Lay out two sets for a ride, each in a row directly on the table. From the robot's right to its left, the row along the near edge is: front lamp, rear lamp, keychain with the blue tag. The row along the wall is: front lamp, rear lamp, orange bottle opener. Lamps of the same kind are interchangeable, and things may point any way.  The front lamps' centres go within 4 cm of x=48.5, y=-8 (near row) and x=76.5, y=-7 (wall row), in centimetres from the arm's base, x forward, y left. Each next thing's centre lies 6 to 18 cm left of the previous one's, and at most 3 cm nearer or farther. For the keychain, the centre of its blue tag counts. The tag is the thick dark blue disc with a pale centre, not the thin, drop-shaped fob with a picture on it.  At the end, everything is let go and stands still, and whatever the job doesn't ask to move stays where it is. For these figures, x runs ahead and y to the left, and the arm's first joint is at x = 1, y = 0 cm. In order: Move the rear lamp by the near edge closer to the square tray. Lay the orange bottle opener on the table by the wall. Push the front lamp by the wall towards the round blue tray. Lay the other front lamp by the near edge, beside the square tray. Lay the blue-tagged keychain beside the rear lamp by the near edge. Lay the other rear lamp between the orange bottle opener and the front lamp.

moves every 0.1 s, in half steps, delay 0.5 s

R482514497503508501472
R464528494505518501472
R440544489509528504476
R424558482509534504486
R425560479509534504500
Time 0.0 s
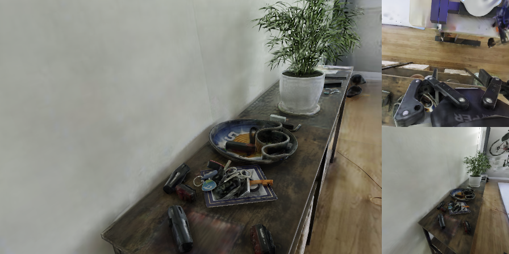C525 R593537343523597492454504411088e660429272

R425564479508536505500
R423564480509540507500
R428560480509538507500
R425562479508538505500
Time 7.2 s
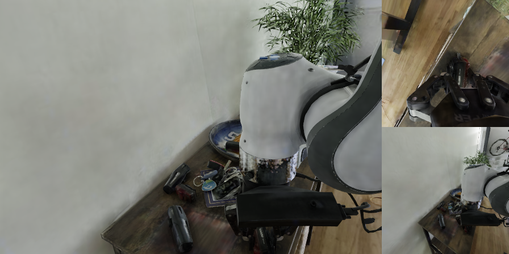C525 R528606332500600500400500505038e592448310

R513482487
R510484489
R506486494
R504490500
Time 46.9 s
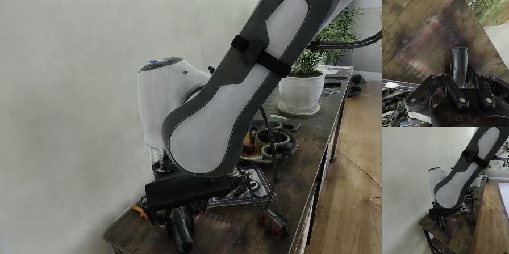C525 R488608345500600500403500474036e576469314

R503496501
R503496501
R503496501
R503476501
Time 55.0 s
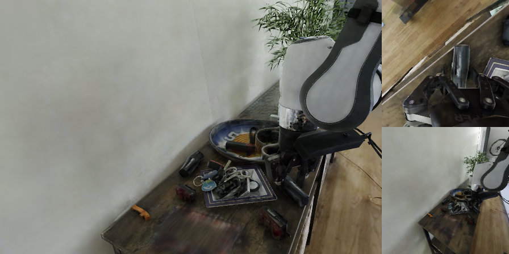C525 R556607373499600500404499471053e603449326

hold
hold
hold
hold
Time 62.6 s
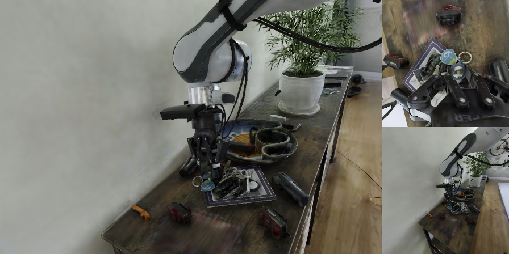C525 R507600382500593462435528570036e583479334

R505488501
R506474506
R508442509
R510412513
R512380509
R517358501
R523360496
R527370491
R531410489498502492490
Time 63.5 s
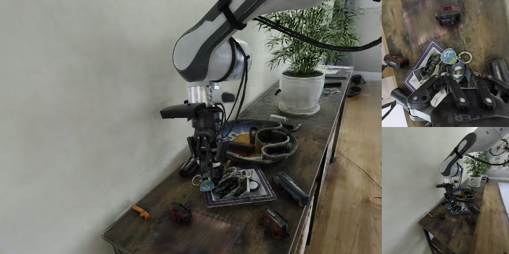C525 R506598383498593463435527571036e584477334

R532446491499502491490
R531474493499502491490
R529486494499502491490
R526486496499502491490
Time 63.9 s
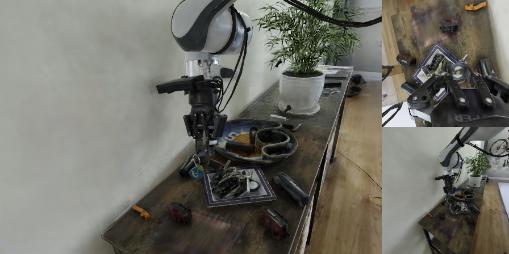C525 R505580384496593463433525570036e587471333

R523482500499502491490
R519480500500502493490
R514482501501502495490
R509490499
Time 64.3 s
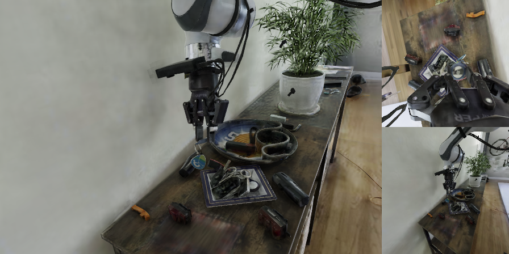C525 R506575383496593462433526570036e588466331

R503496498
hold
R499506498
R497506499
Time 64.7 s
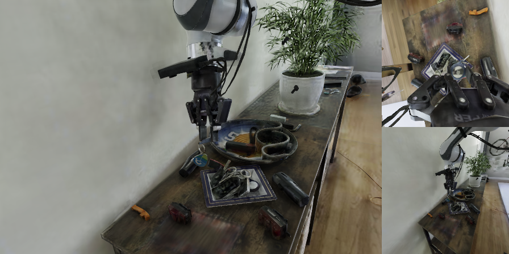C525 R508574383498592462434528570036e589466331

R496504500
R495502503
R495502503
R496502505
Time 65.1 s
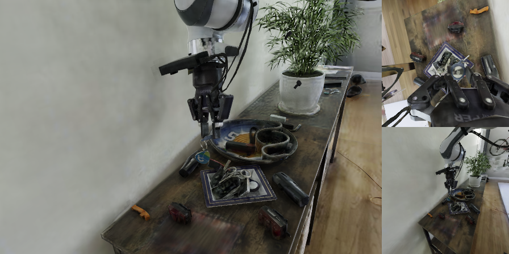C525 R509573383499593462435528570036e589464331

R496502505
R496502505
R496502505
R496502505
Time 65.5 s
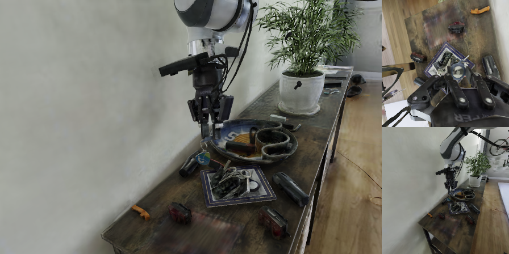C525 R509573383499593462435528570036e589465331

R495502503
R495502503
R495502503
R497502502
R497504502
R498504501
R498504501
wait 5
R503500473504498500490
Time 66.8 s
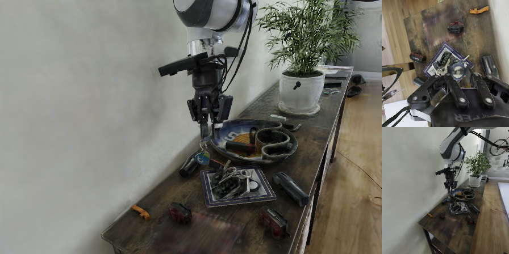C525 R509573383499593462435528570036e589465331

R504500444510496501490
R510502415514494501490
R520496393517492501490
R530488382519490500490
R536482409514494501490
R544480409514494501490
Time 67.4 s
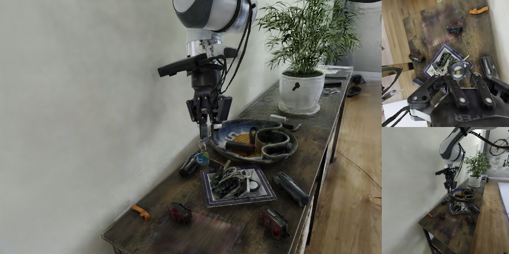C525 R507574382499593464434526571036e589464329

R545482411514494501490
R544486402516492500490
R539486416513494499490
R536494411516494500490
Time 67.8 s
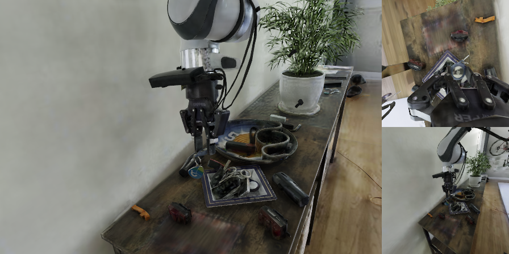C525 R505576368499596472431520569036e589457322

R536500411517494501490
R536508404519492500490
R536504423514494501490
R534518428514494501490
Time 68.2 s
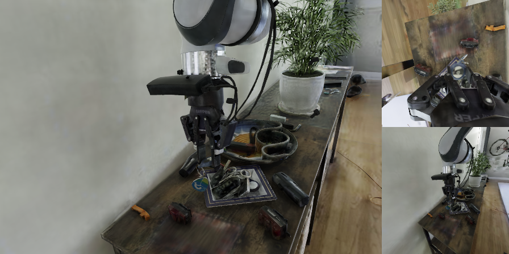C525 R506576357500598479428515568036e592450314

R532532437514492501490
R532540444514492501490
R539552444516492500490
R542562449519492500490
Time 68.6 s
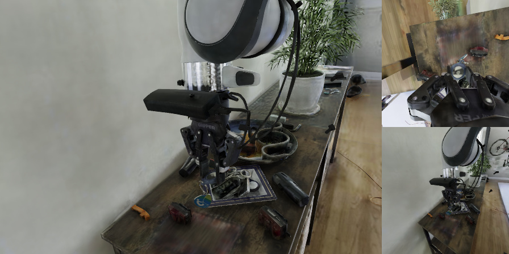C525 R507579345500599487426509566036e593446308

R538548466513494499490
R542548473509496499490
R546546480
R550546487
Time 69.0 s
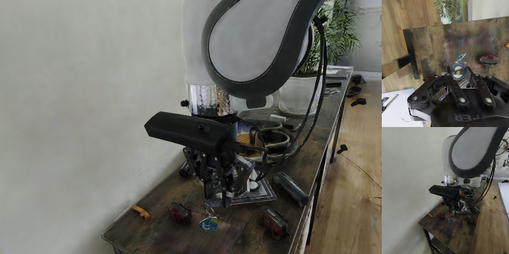C525 R509585337500600494423504564036e593445304

R555548486
R552542485
R547538486
R535524488
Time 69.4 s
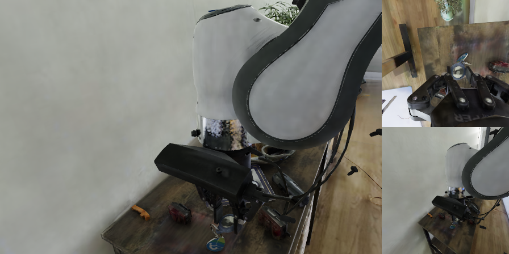C525 R513593331500600499422501562036e591446301

R529520490
R526516489
R524512490
R522512489
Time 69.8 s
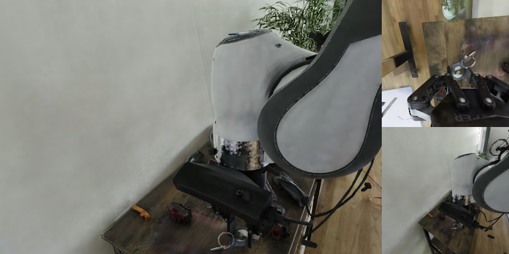C525 R520600330500600500422500562036e589447302

R522512489
R520512490
R520516490
R519516489
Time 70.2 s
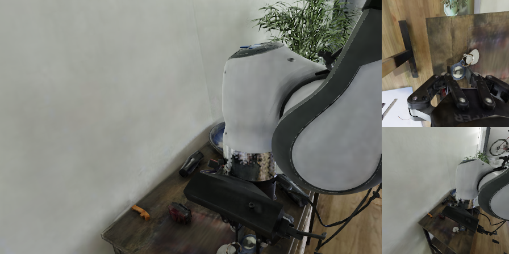C525 R522603329500600500422500562036e588448302

R515514491
R513508490
R511504491
R511502491498500501517
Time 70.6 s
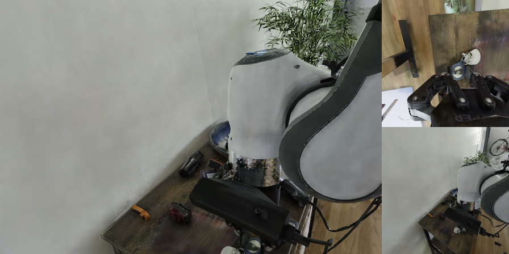C525 R524605329500600500422500562036e588449302

R511502491498500501517
R511502491498500501517
R508500490498500501509
R505498492
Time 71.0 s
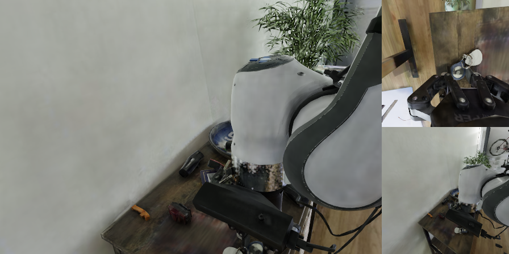C525 R525607329500600500422500562036e587449302

R501496495
R501494497
R500494500
R501494502
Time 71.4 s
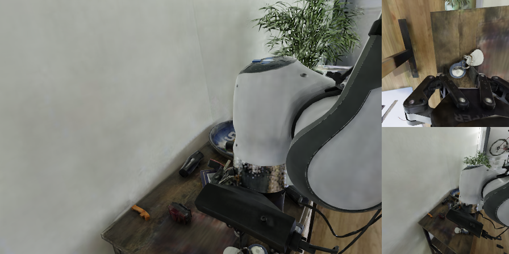C525 R526607328500600501422500562053e587449302

R501494502
R501494502
R500494500
R502496499
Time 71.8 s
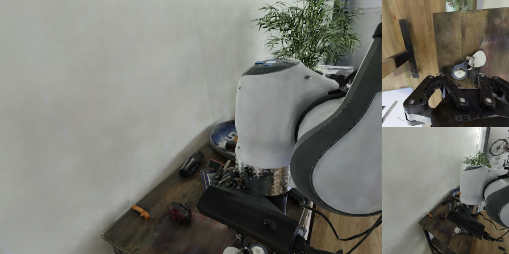C525 R526607328500600500422500562053e587449302

hold
hold
hold
hold
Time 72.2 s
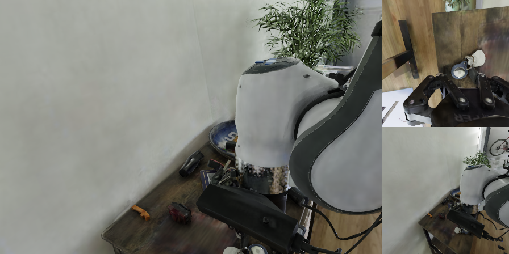C525 R526607328500600500422500563053e587449302

hold
hold
R500482500
R500464500
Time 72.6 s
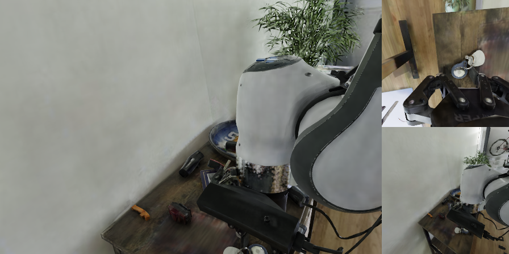C525 R526607328499600500422500562053e588449302

R500436500
R504412500
R500410504501490497500
R495418512502478499500
R487440522504464500507
R479460531505454501507
